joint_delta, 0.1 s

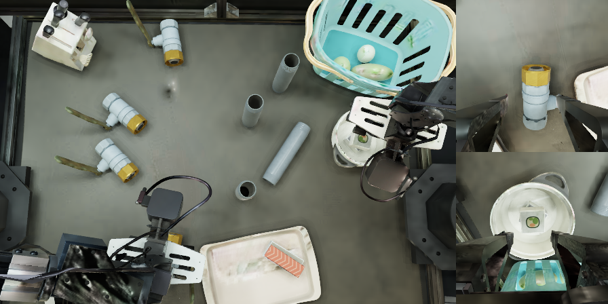R joints -37 -15 46 -3 59 -107, 153 -286 86, 1 0 -100, 31 95 0, 45. L joints -14 13 19 6 61 -95, -69 100 61, 7 0 -100, -16 -99 -1, 54. Camera 15 -5 734, 15 -2 -99, 1 -100 2

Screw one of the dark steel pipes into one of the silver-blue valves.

R541525386500584643499 L500500500500500500499
